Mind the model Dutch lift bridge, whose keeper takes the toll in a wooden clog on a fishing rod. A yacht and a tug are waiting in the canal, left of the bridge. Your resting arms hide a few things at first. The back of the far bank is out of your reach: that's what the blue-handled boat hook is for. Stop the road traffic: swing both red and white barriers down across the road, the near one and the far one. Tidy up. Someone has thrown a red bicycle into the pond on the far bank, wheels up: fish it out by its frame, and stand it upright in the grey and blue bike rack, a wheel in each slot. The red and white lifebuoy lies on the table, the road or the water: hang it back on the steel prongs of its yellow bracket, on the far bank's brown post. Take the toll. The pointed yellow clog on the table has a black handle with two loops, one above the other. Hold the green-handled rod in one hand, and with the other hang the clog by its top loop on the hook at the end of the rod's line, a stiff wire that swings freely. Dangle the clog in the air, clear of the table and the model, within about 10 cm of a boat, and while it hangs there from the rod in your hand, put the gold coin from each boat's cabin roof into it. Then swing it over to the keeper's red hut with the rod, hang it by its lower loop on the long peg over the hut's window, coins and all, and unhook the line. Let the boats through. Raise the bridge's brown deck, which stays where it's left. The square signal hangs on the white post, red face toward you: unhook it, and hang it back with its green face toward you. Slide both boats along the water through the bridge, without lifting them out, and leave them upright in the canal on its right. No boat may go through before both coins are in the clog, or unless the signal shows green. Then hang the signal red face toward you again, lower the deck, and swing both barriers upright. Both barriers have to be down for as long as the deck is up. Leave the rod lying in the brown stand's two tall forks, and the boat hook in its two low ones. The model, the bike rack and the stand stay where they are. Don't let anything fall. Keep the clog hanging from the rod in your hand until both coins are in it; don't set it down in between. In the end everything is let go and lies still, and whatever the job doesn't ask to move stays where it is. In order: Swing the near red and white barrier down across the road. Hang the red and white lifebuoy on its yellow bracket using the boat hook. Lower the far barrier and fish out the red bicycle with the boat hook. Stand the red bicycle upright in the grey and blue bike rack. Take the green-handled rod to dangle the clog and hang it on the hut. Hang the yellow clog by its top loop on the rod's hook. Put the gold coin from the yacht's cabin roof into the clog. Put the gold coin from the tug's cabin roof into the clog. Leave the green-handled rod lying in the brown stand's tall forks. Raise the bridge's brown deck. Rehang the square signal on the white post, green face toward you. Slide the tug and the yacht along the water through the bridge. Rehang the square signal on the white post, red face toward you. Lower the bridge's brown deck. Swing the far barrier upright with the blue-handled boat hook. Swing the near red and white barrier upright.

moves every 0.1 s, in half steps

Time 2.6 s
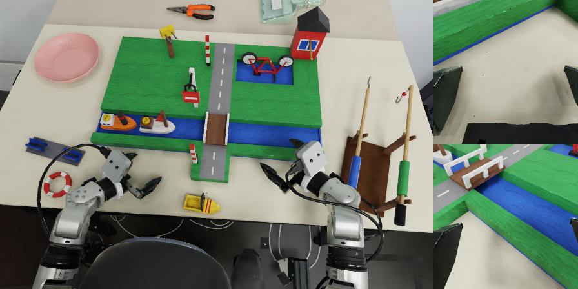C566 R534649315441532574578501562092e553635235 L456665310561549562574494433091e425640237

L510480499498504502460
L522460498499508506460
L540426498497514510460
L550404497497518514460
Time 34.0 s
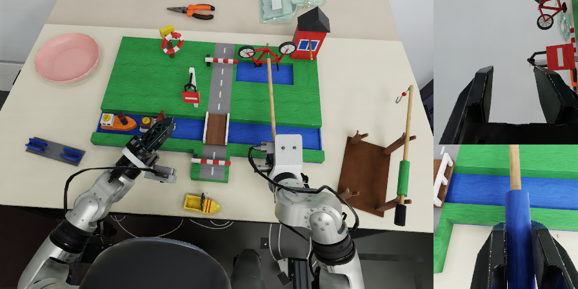C566 R532643311499559581600498503018e553632244 L477621320566480573493594532036e422636248

R524478483516480498490 L503488510559486546500
R530482481514482499490 L505490510561484544500
R530482483514484499490 L507490509561484542500
R531478487514484499490 L509490511563484542500
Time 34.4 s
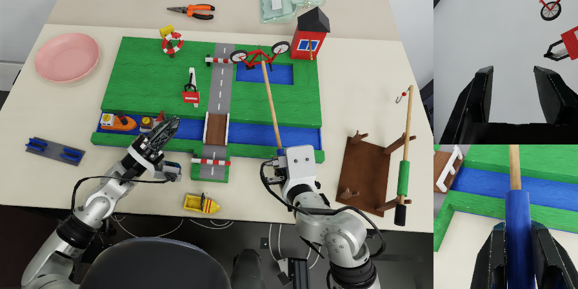C566 R535642306488555583599498516018e558630235 L479620320567472569469574560036e424636250

R527478489514484499490 L509490511565484542500
R529476489514486499490 L509490511564484540500
R528472483514480499490 L511492509564484540500
R532466477514476499490 L511492507564484540500
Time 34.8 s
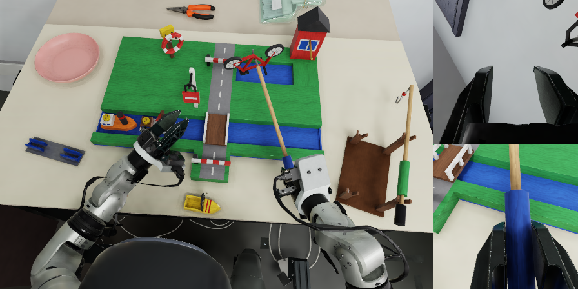C566 R538641302477552582596498528018e561626226 L482619321570464562451539578036e426635255

R529458471514474499490 L509492507560484536500
R523452471514474499490 L507494505554486533500
R517448470512476499490 L502502504536488520500
R515448468510478497490 L496504504526490515500
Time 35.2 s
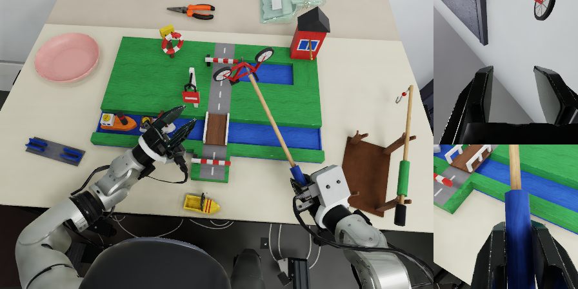C566 R540636295463549579590499544018e564619217 L485618321574460554444507582036e424627264

R513450467506480497490 L492502505515492509500
R510452465504480498490 L491494507511494505500
R509456471504482498490 L489492509506494501500
R509460475506484497490 L489486511506494501500e499478514
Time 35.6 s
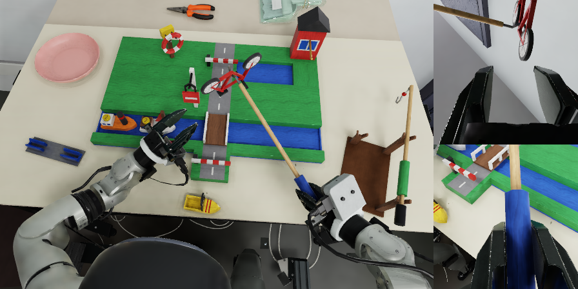C566 R540631288452549573583500555018e564615212 L486619320575461553443503582036e424625266

R511470487506492497490 L489484511506494501500e499476514
R514480497506498497490 L487488511506494499500
R513488505 L489496509
R513492505 L493490507
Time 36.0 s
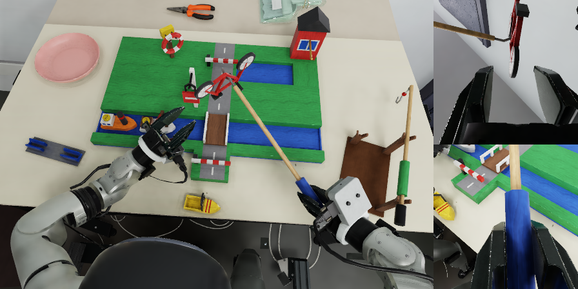C566 R540628286449548572581499558018e564614211 L485619321574460554441501581036e424623267

R513494505 L496490502
R513494505 L498492502
R511494505 L498496502
R506496503
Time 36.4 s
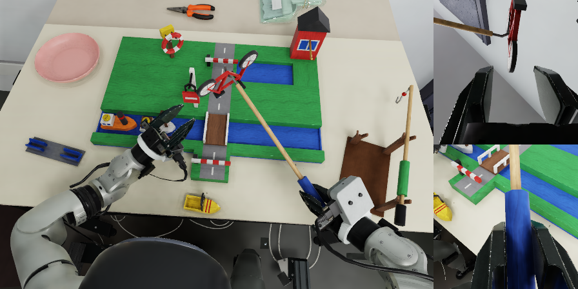C566 R541628287450548573582498558018e564614211 L484617322573459554441500581036e425622267

R504498502
hold
hold
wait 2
L511486509
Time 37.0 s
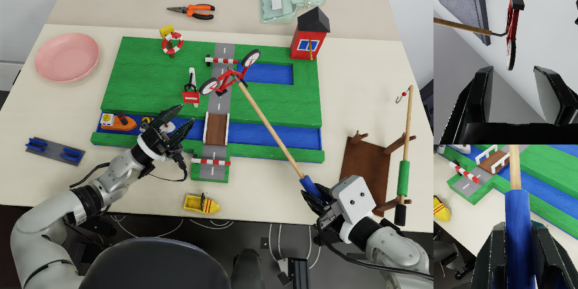C566 R542627287451548573582497557018e564614211 L484617322573459554441500581036e425622268

L522474520500502500500
L531468527
L533470529498504498500
L531472527e525476532
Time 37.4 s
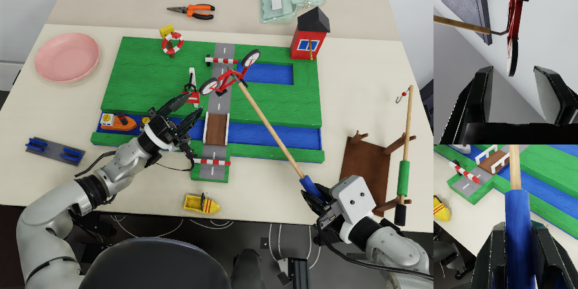C566 R542627287451548573582497557018e564614211 L489611326574458552442500581036e428620271

L527478525e525474530
L526490521
L524498522
L518498514
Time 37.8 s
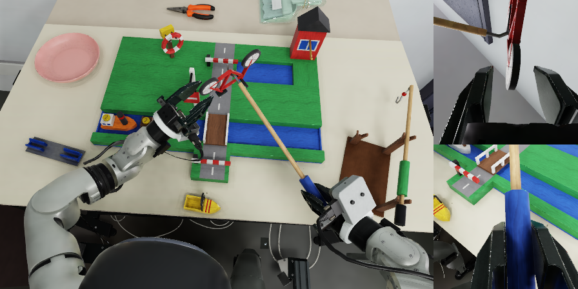C566 R542627287451548573582497557018e564614211 L494608329574457552443500582036e432617275

L509500509
L502500504
hold
hold
hold
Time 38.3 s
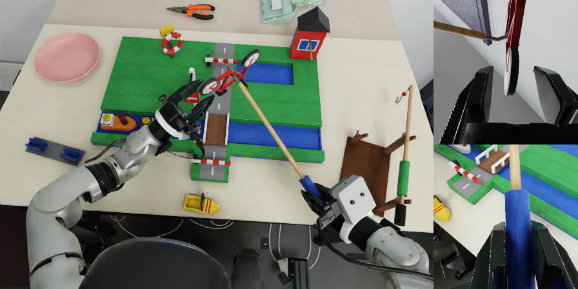C566 R542627287451548573582497557018e564614211 L494608330574458552443500582036e432617276

hold
hold
hold
L500500500500500500464
